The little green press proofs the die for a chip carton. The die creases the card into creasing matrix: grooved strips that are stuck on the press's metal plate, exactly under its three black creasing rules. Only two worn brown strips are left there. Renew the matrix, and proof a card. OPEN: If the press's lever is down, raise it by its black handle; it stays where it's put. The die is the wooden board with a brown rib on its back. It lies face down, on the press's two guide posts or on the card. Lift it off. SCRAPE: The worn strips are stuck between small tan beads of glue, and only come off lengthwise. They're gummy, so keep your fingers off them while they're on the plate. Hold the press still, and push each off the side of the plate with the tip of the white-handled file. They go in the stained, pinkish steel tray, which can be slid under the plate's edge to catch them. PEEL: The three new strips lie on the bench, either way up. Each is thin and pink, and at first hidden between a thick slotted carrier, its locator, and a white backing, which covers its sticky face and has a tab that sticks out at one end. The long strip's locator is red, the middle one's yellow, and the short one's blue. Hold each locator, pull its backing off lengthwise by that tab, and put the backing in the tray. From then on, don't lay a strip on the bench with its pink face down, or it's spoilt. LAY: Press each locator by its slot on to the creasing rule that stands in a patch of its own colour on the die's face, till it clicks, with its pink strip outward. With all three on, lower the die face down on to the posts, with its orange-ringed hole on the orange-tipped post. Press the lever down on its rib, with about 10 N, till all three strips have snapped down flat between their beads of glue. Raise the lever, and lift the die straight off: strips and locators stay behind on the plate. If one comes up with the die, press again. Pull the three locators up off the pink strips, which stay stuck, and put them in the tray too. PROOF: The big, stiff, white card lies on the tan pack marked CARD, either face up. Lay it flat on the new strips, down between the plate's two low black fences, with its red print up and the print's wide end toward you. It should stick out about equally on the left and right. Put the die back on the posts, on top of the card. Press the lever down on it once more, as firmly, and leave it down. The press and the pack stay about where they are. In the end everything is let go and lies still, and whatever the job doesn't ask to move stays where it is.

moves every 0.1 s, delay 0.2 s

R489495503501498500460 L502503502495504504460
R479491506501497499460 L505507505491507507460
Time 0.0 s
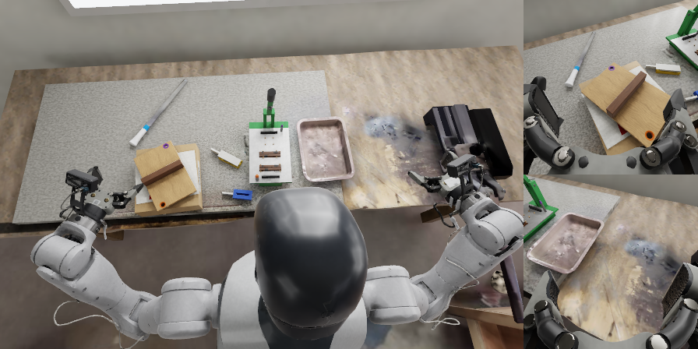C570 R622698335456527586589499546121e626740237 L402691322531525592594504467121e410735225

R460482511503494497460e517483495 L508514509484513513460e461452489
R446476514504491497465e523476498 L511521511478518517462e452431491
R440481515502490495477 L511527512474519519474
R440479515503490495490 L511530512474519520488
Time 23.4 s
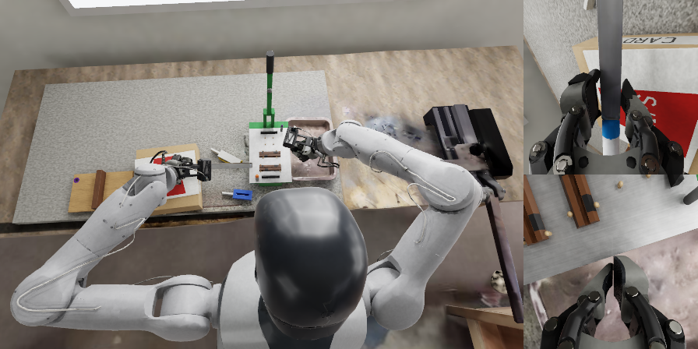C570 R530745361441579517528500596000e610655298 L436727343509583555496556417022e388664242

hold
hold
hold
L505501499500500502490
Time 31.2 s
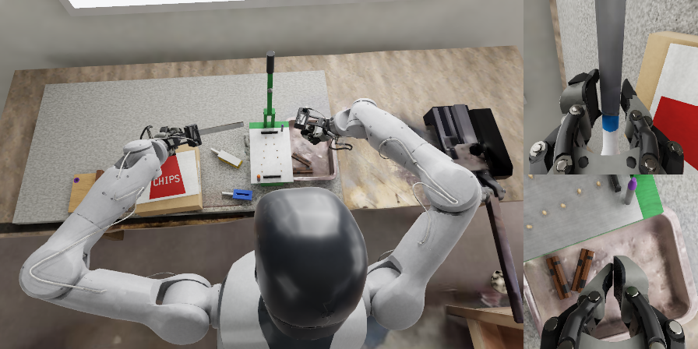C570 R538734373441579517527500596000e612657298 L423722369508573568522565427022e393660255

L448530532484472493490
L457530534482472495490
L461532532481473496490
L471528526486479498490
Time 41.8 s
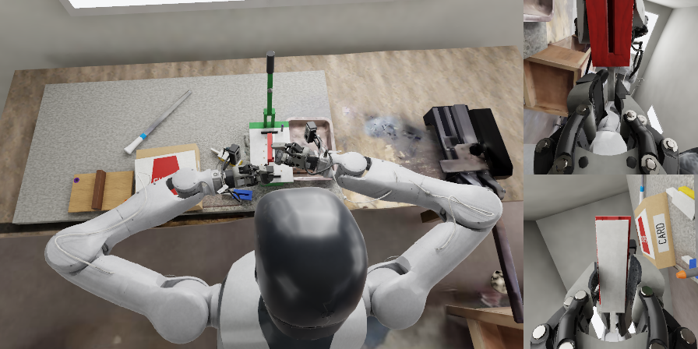C570 R508707349406508534500597476034e630671290 L511702328597507523501403525006e393673264

R501505520 L500496480
R501507528 L500494473
R501509532 L500492468
R502508528 L501493472
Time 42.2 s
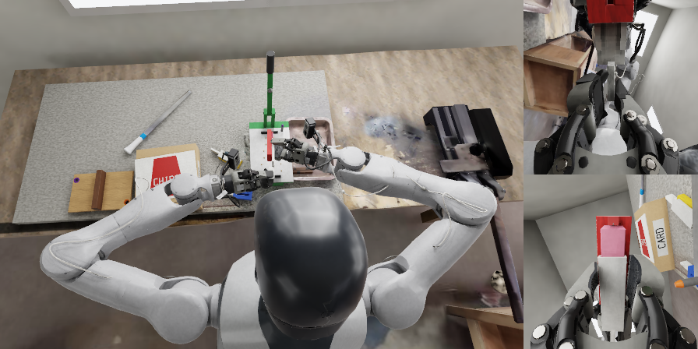C570 R508708354406508533500597476033e627672293 L510701322597507523501403525006e391673260

R500506520 L500495479
R499503510 L499498490
R499501503 L500500497
hold
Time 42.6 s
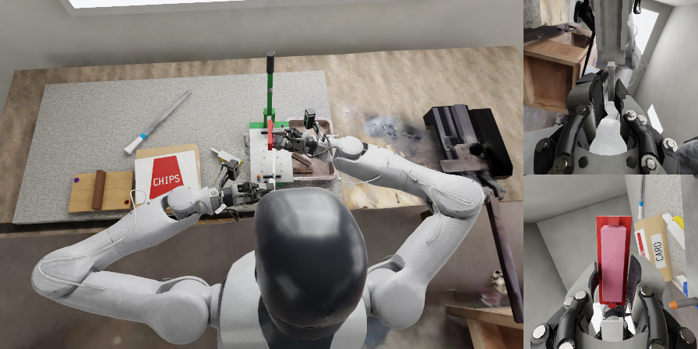C570 R508711364406508534500597476033e623673297 L511698312597507522501403525006e388675252

hold
R507502497506496496490
R514504495512493493490
R529507496521489488490
R538510493529484484490
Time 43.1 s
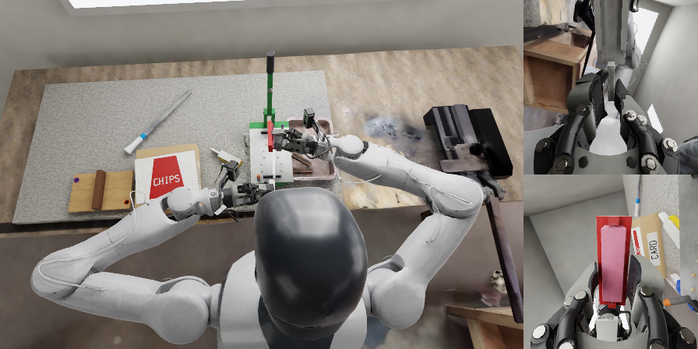C570 R509712363405510530504598482033e623673296 L511698312597507523501403525006e388675252

R543511493531483482490
R542511491529482482490
R541511487528481482490
R540513485528481481490
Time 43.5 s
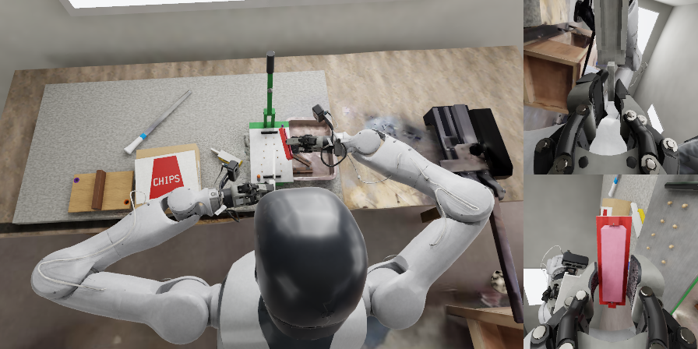C570 R523717357403524511526593526033e627670292 L511698312597507522501403525006e388675252

R539515480527480480490 L503507505502506503494
R538515477526479480490 L506513511504512506494
R535517470524478479490 L511524522508521511494
R533518466522477478490e518501476 L515533529511528514494
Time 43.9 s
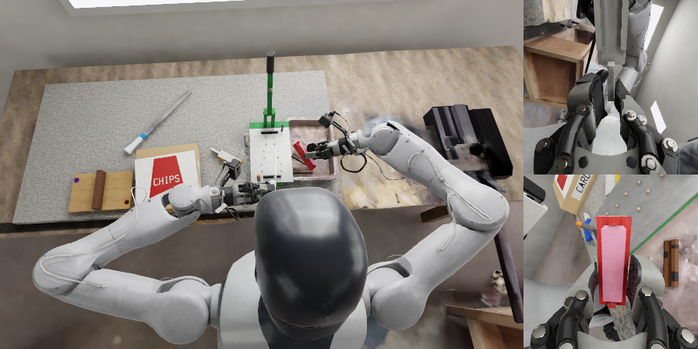C570 R540725349413549497533563570033e631666287 L511700313598510516506403523006e391673257

R531520460521476477490e520505474 L521538536512528518494
R529520457520477478490 L525540539512526521494
R525518458517478479490 L532536540512518522494
R523517462515480481490 L537534541512511523494
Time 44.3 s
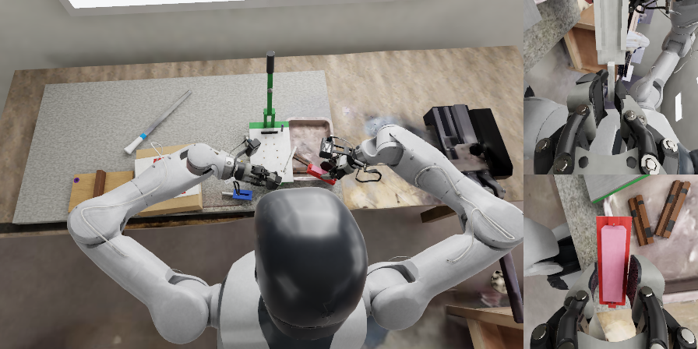C570 R555735334439578491519526595033e637666278 L518715325593532481533406500006e407667283

R517515471512485486490 L542529537511502523494
R511513478508489490490 L545525537512493522494
R506518487504494494490 L547520535514486521494
R502524494502498498490 L550517534514480521494
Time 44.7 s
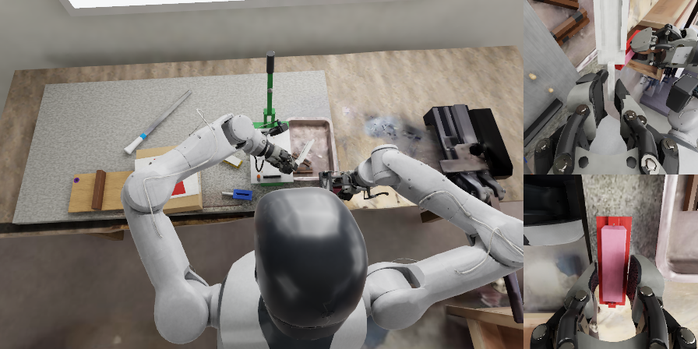C570 R565743321463593496497503600033e642668270 L533729342574565480562424483006e435663300

R500522496 L547513527512480519494
R500516496 L544510523512482516494
R500508498 L534509518509487512494
R501505497 L527510512506491508494
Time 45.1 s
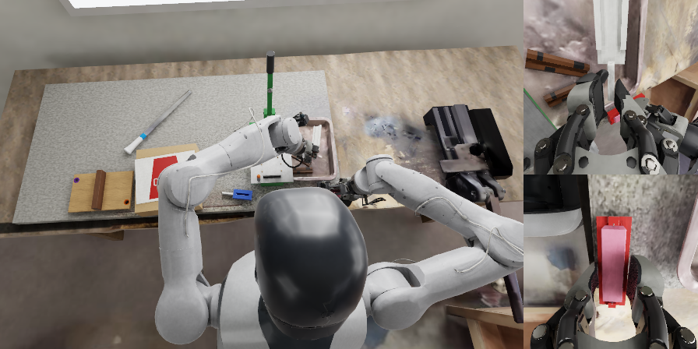C570 R566750320466594499494499600033e643671270 L551737356551585513586450493006e458659302

R501505497 L514518508503494504494
R501505497 L507526502501497501494
R501505497 L501524501
R501505497 L501519498
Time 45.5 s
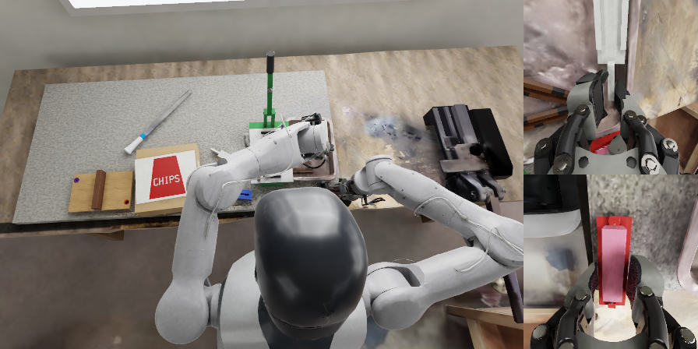C570 R565750320466594499494499600033e643671270 L560742361539588526591459500006e472662302

R501505497 L500509500
R501505497 L499503500
R501505497
R501505497
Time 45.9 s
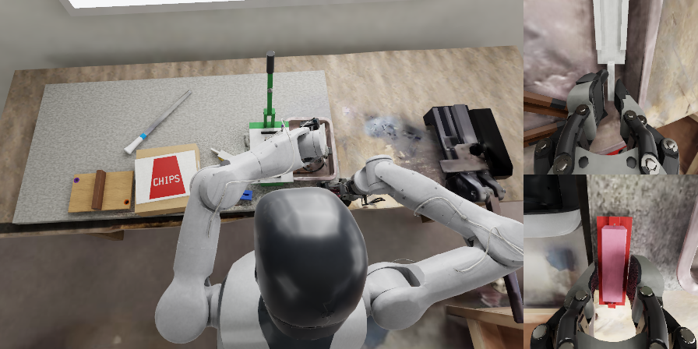C570 R565750320466594499494499600033e643671270 L560749361539588526591459501006e473666303

R501505497
R501505497
R501505497
R501505497
R501505497
R501505497
R501505497
R501505497
R501505497
R501505497499500500519 L500500500500500500518
R502505497499500500519 L500500500500500500518
R501503497499500500513 L500500500500500500514
hold
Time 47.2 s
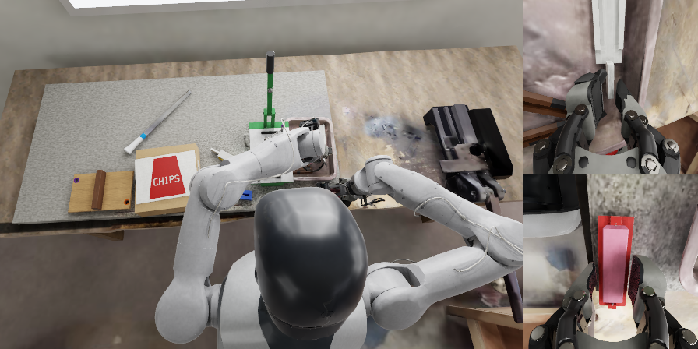C570 R565751320466594499494499600038e643671270 L560749361539588526591459501009e473666303

R504489499 L496490497
R508477499 L491480494
R508475503 L485474495503506502528
R508479504 L480476495506512504528
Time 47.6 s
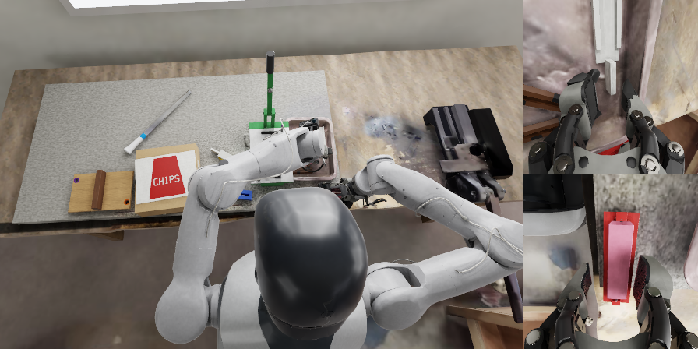C570 R567749318466594497493501600050e643671269 L559746360539588526591459501023e471664303

R505489502 L475483497510518506517
R502496502 L472490499513523508500
L466493498516528510500
L462491498518532511500
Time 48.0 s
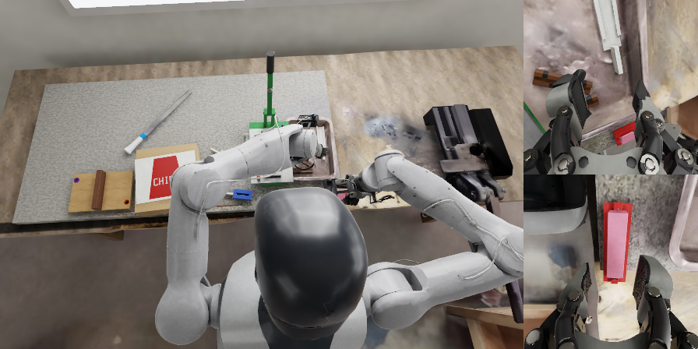C570 R569742319466594498493500600050e645671265 L551738358540588527591466477051e464654300

L459491499517533512500
L459491499517532512500
L455493500516533511500
L452494500514534511500
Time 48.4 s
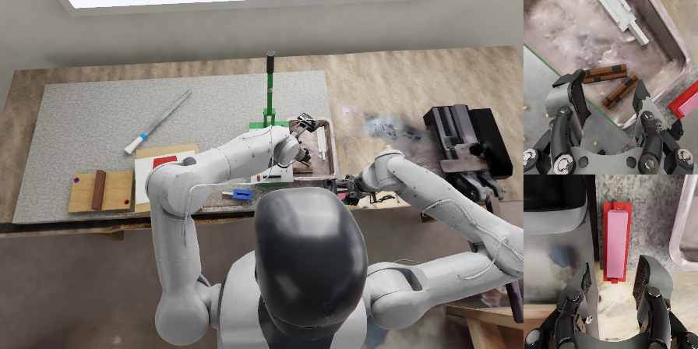C570 R569742319466594498494500600050e645671265 L537734357541586530571491430051e455644296

L443498503511533511500
L439500503508534511500
L433505506503531510500
L431508509498528510500e469519504
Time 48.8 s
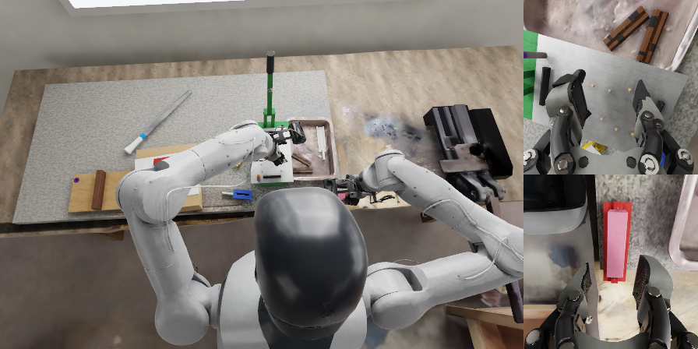C570 R569742319466594498494500600050e645671265 L517732356542588524524514404051e444640291

L430513510495525510500
L434514509494524509500
L442512508494521508500
L434511505494523513500e553494511
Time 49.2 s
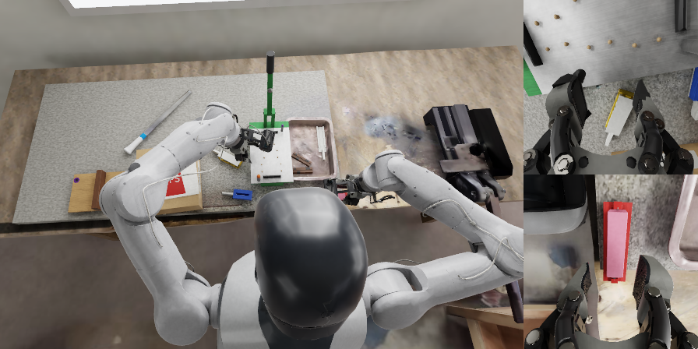C570 R569742319466594498494500600050e645671265 L490736358536593504480512403051e434645292

L437507505494520513500e540501510
L446504502494516511500e529506509
L466503501496509508500e516505506
L486502502500502504500
